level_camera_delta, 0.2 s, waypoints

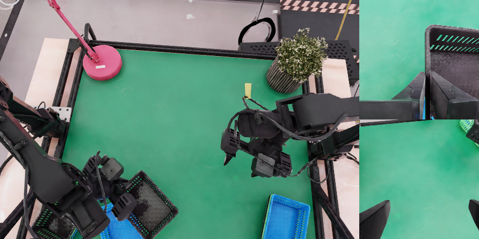R 161 668 108, -37 85 -39, -91 -24 34, 77. L -141 727 72, 50 84 19, 67 -24 -70, 5. Camera 878, 1 94 34, 100 -1 0

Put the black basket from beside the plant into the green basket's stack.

R524494503500500499501 L470500474500520500495
